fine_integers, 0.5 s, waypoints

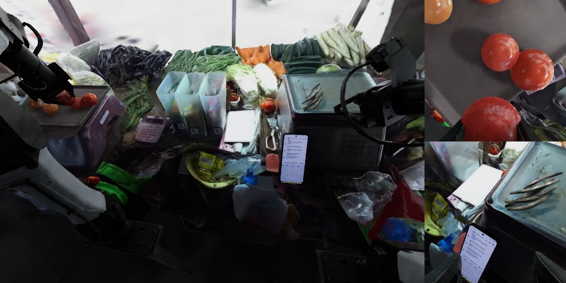R 279 -225 374, 61 45 -65, 59 -80 0, 56. L 295 535 342, 33 24 -91, 82 -56 14, 33. Camera -77 3 651, 62 16 -77, 16 -98 -7
27861,-22466,37427,-25036,-8232,-11547,5600,29514,53465,34167,-26450,-14481,-6349,3273

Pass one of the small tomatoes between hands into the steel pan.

29520,-10613,38402,-17267,-14065,-14707,5572,28272,37029,37949,-31495,-10535,-11400,2918
